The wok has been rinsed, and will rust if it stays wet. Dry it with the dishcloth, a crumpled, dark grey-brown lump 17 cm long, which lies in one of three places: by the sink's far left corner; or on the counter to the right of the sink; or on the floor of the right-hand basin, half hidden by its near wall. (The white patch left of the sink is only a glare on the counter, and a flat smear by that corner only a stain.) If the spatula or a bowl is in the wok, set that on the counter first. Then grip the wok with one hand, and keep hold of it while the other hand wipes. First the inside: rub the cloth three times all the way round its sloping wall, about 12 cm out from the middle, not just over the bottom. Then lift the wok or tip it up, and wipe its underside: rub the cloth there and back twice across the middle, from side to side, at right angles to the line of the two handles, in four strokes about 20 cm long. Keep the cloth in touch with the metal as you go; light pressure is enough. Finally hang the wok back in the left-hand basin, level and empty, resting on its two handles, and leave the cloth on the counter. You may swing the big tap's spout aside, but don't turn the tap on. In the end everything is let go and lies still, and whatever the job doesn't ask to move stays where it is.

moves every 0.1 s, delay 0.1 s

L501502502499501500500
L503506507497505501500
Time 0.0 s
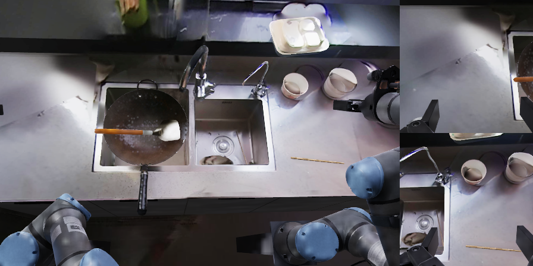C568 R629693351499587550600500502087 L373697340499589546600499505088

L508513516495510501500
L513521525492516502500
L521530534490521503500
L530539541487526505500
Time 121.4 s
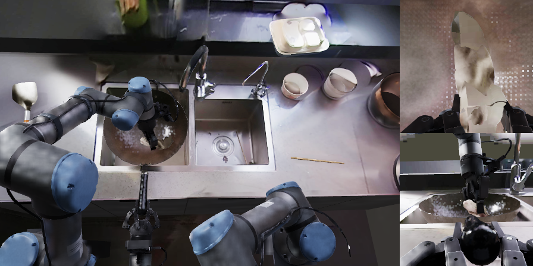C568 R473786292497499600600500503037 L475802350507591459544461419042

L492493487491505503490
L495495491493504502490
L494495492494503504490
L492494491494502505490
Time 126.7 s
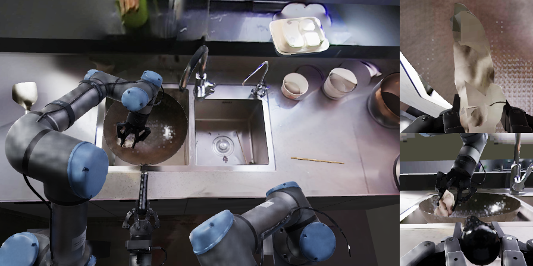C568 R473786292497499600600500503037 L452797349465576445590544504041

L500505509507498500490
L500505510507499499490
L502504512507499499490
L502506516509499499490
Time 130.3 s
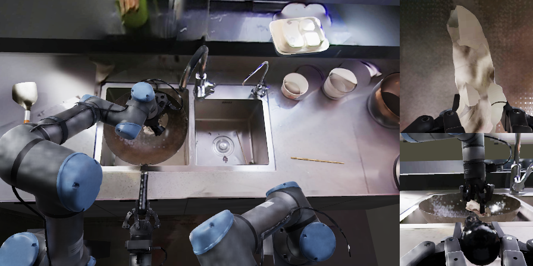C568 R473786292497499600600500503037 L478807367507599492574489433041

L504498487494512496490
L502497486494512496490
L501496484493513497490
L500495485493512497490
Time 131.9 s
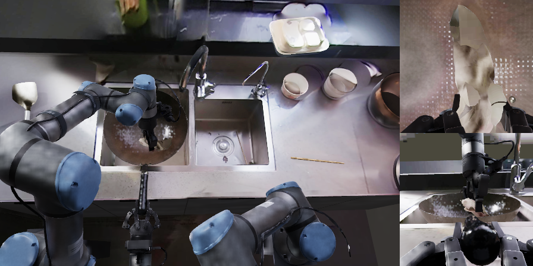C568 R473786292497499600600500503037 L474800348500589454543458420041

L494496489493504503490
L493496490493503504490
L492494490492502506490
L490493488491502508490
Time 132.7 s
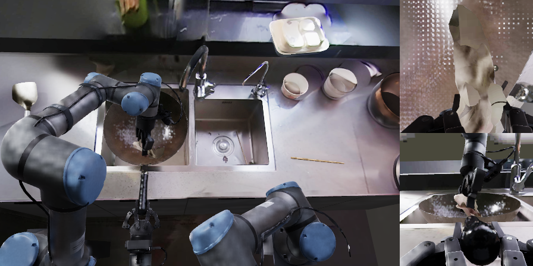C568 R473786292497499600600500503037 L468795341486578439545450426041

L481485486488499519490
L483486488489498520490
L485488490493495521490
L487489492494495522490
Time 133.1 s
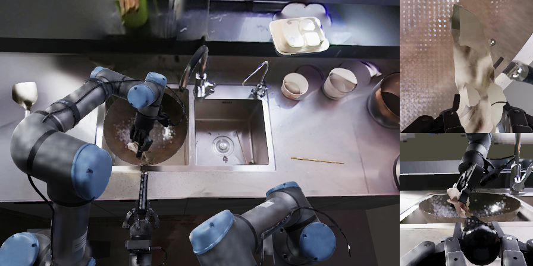C568 R473786292497499600600500503037 L461790337470563428559453434041

L489491494497493521490
L490492496498493521490
L492494497500492521490
L492495498501492522490
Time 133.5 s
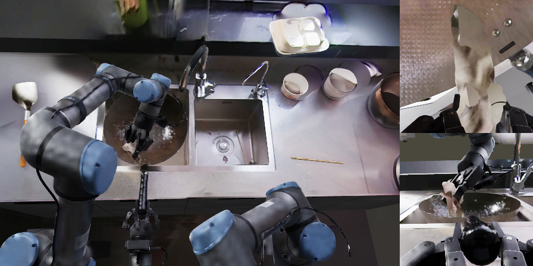C568 R473786292497499600600500503037 L457786335462552424575470442041

L494498499503491521490
L495500500505490520490
L496502501507489519490
L496503502509489518490
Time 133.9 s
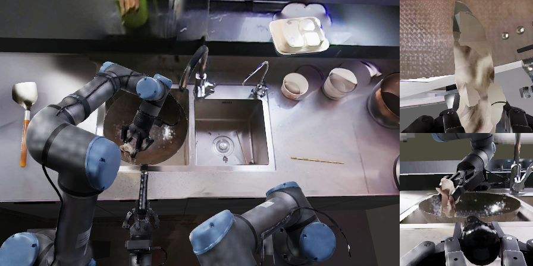C568 R473786292497499600600500503037 L455785335459546422587494451041

L496505502510489517490
L497507503511489516490
L496508505513489515490
L496509507515489514490
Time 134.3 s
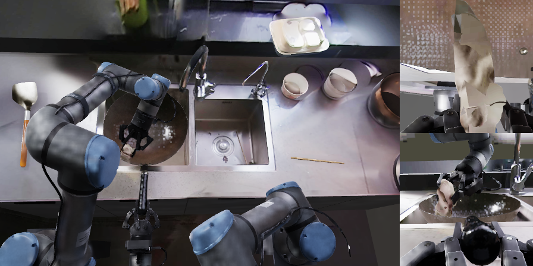C568 R473786292497499600600500503037 L454787336460549422592518464041

L496508507514490510490
L498507506512492508490
L493488504514497501490
L488471502517501498490
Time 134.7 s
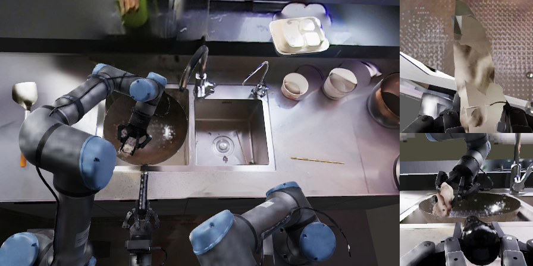C568 R473786292497499600600500503037 L453789339462557427592533478041

L477464503520504494490
L472473506520504495490
L467479508521504494490
L468478508521504495490
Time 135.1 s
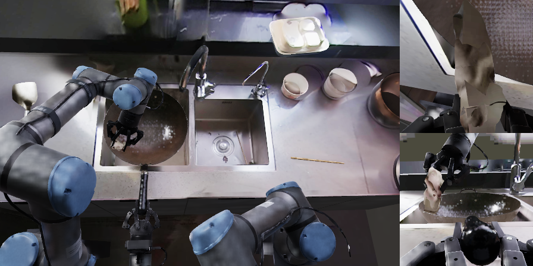C568 R473786292497499600600500503037 L444778340463576446593532481041

L467478508521504494490
L468478508520504495490
L467478508521504494490
L468478508521504495490
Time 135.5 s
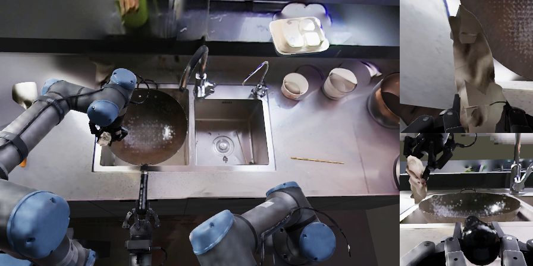C568 R473786292497499600600500503037 L432770343467589470594530485041

L468478508521504495490
L468478508520504495490
L468478508521504494490
L468478508521504494490
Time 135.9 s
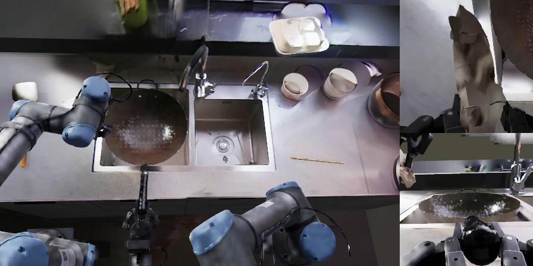C568 R473786292497499600600500503037 L420762346472596496595527487041

L468478508521504494490
L468478508520504495490
L468478508520504495490
L469477509521504495490
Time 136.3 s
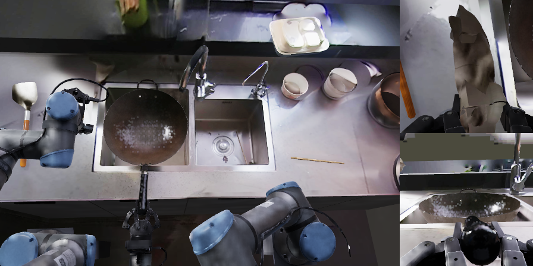C568 R473786292497499600600500503037 L409754349479595522597523489041

L480485506514503496490
L491494502506501498490
hold
hold
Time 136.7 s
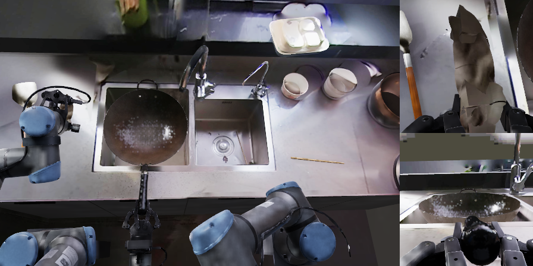C568 R473786292497499600600500503037 L404751350483593534597521490041

hold
hold
R500484502496500500490
R500468503492500500490
R500455506489500500490
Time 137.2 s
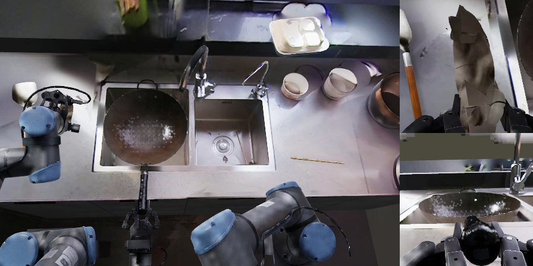C568 R473781292497504600600500503037 L404751350483593533597521490041

R500456508490500500490
R500456511490500500490
R500456513490500500490
R500457515489500500490
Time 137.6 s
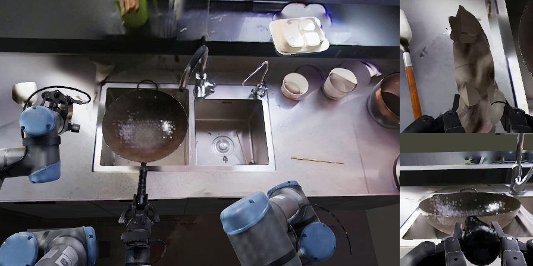C568 R472766295496516599600500504037 L404751350483593533597521490041

R500458516489500500490
R500458518489500499490
R499458520490500499490
R500458522490500500490
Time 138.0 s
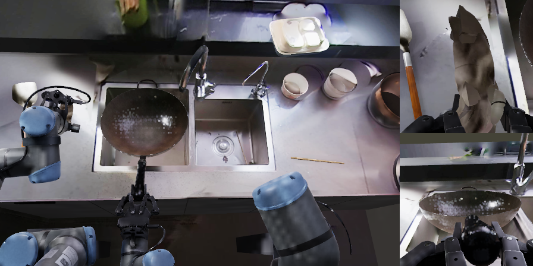C568 R472751301497530595600500504037 L404751350483593533597521490041

R500457523490500500490
R500456524490500500490
R499456525490500500490
R499457527490500500490
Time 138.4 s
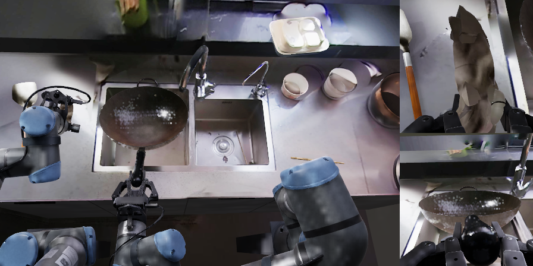C568 R472736309497541591600500504037 L404751350483593533597521490041

R499457528489500500490
R498458530489501500490
R498458531489501500490
R493459532490502500490
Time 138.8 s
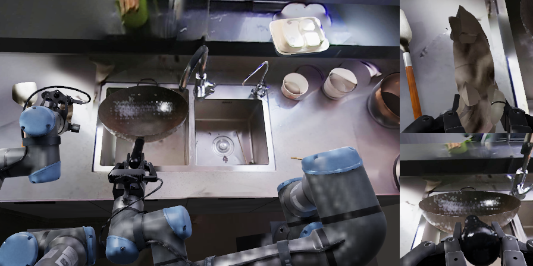C568 R471721320498553585600500503037 L404751350483593533597521490041

R489460533490503500490
R483461534490505500490
R480464535490506500490
R479465537490506501490
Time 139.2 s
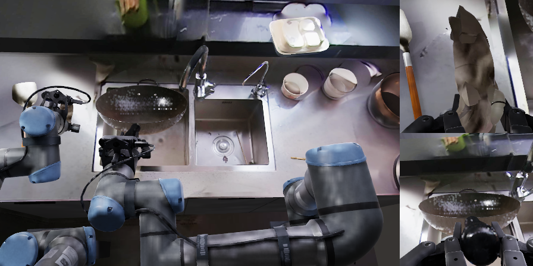C568 R466708331502564577600500498037 L404751350483593533597521490041

R480466539490506501490
R483467540490506501490
R485468539490506501490
R492470539490505501490
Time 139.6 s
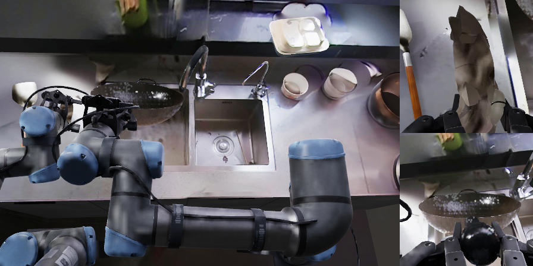C568 R460696345507573568600500490037 L404751350483593533597521490041

R496471540490503501490
R502472541490501501490
R504473541490500501490
R504483526493500501490
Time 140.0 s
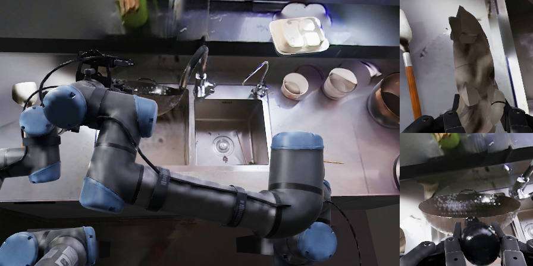C568 R459686359507581558599500488037 L404751350483593533597521490041

R501493512
hold
hold
hold
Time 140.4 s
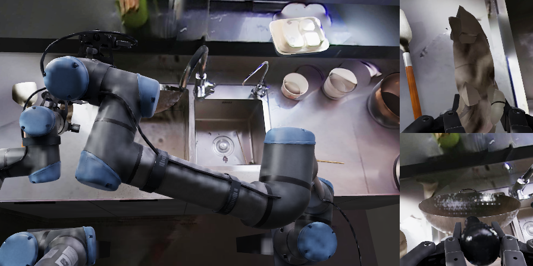C568 R460684362507583555599500488037 L404751350483593533597521490041

L501501502500500501490
L501506506501501503490
L503512511502502506490
L504518515503503509490
L508522517504504511490
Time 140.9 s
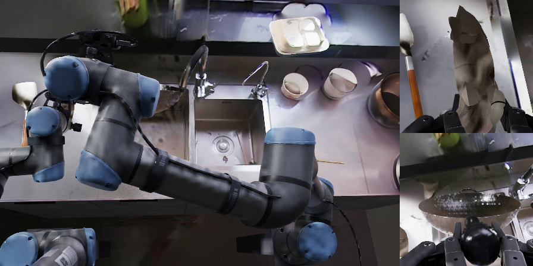C568 R460684362507583555599500487037 L404754354478591536596527489041

L510526518505504513490
L514527516506505514490
L516528513507504514490
L519526509509504514490
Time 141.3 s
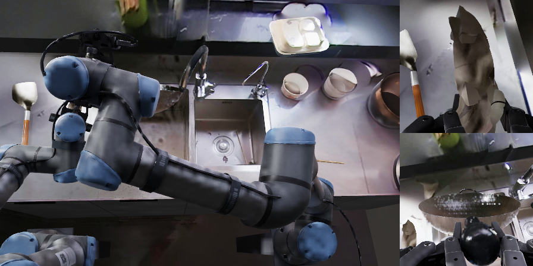C568 R460684362507583556599500488037 L409763360466583544589544486041

L519524504509504513490
L519520500509504512490
L517517497508503510490
L515514495507502508490
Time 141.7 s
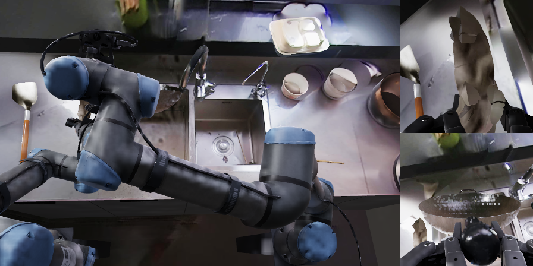C568 R460684362507583556599500488037 L415771361456571555581558489041

L512510494506502506490
L507505495504501504490
L504502497
hold
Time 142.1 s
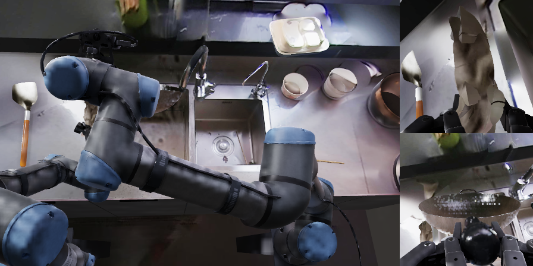C568 R460684362507583556599500488037 L418773359453565559577563491041

hold
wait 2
L506500500499500498490
L512499499499500497490
L517498499498500496490
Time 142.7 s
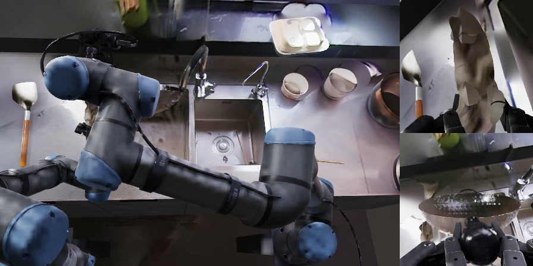C568 R460684362507583556599500488037 L420773359454567558578562491041

L517497498499500496490
L517497499499500495490
L517497498499499495490
L518497499498499495490
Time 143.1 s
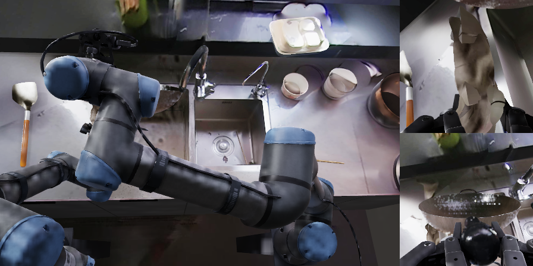C568 R460684362507583556599500488037 L426773359457570557581558490041

L516497499499499496490
L515498497499500495490
L515499495499500494490
L516499493498500493490
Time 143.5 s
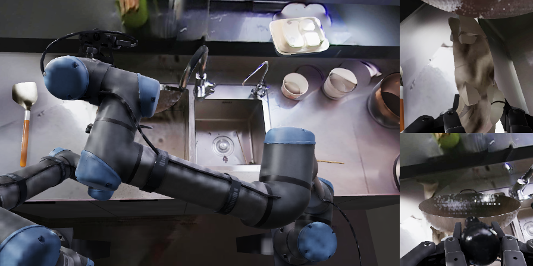C568 R460684362507583556599500488037 L431773357461574555584552489041

L516499494498500493490
L516499493498499493490
L516500494498499493490
L513500495499499494490
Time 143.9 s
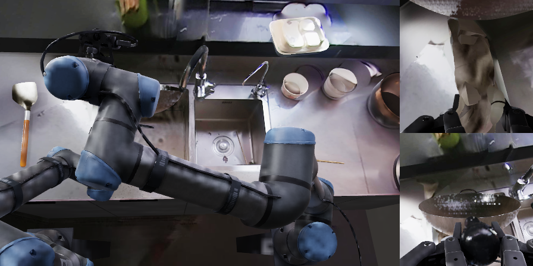C568 R460684362507583556599500488037 L437773355467578553589545489041

L513499496499500494490
L514499495499500493490
L517499494498500492490
L517499494498500491490
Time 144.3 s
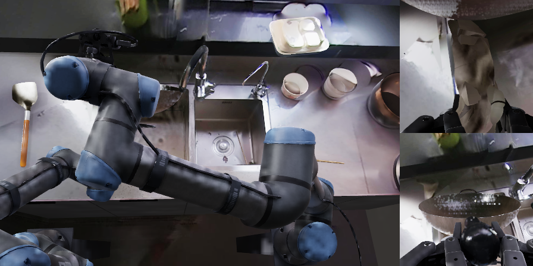C568 R460684362507583556599500488037 L442773353474582551592537488041

L517499494498500492490
L513499495499500493490
L513499496499500493490
L514498497499500492490
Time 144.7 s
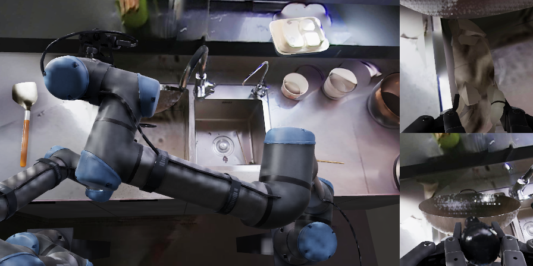C568 R460684362507583556599500488037 L447773351481585549595528488041

L516499496499500491490
L516498497499500491490
L517498497499500491490
L512498498499499493490
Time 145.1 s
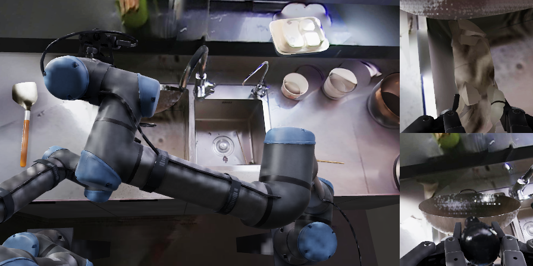C568 R460684362507583556599500488037 L453773350491587548598517487041

L512498498500499493490
L513497498500500492490
L517497498500500491490
L517498498499500491490
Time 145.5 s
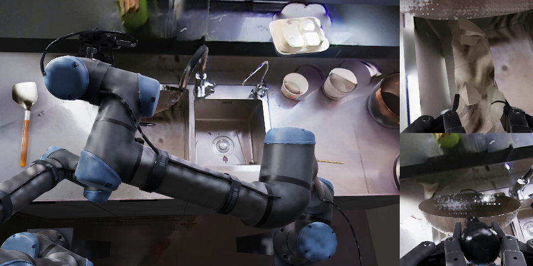C568 R460684362507583556599500488037 L458772349499588547599508487041

L516498498499500491490
L517498498500500490490
L516497499500499490490
L517498499500499490490
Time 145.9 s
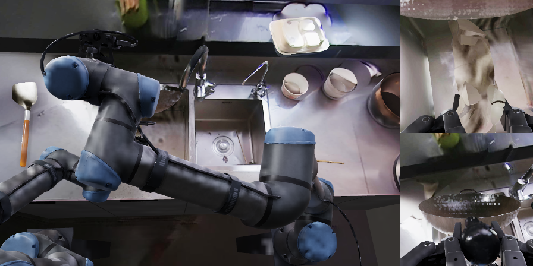C568 R460684362507583556599500488037 L464772348509588547599496488041

L517498499500500490490
L517498499500500491490
L516499499500500491490
L516499500500499491490
